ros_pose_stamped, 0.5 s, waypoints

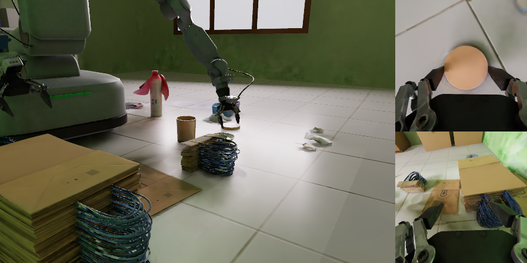R 294 -201 227, 79 14 -59, 15 -99 -3, 101. L 272 661 8, 41 -11 -90, -25 -97 0, 91. Camera 1167 -427 413, -69 66 -29, 69 72 0
right_pose: {position: {x: 0.2937, y: -0.2011, z: 0.2266}, orientation: {x: -0.891, y: -0.059, z: -0.449, w: 0.047}}
right_gripper: {position: 0.1014}
left_pose: {position: {x: 0.2722, y: 0.6614, z: 0.0082}, orientation: {x: 0.968, y: -0.125, z: 0.218, w: 0.028}}
left_gripper: {position: 0.0912}

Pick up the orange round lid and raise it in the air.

left_pose: {position: {x: 0.2712, y: 0.6625, z: 0.0584}, orientation: {x: 0.968, y: -0.124, z: 0.217, w: 0.028}}
left_gripper: {position: 0.0800}
